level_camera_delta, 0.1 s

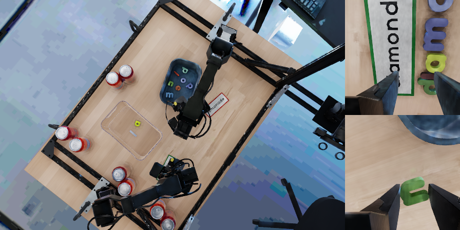R 77 1135 110, 0 100 0, 83 0 55, 26. L -1 1171 -156, -1 100 -1, 89 0 -46, 33. Camera 1218, 1 99 11, 100 -1 0

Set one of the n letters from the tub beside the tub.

R503540463500527499490 L499499501500500500499
